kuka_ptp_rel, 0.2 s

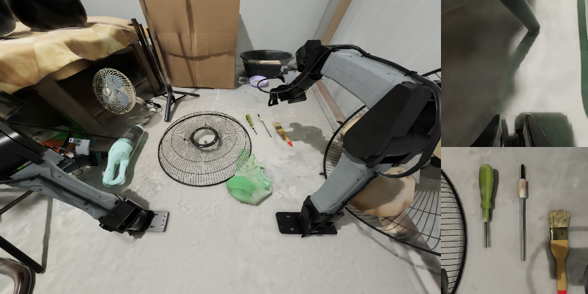R joints 3 105 105 -59 -5 -8, 456 -269 224, 50 11 -86, 22 -98 0, 98. L joints 62 115 57 2 46 49, 303 629 26, 82 2 -57, -1 -100 -5, 18. Camera -69 -3 548, 62 2 -78, 1 -100 -1

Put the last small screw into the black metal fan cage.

R: GRIP(98.2)
L: PTP_REL {A1 -0.16, A2 -0.08, A3 -0.22, A4 0.25, A5 -0.49, A6 -0.41}
L: GRIP(9.5)
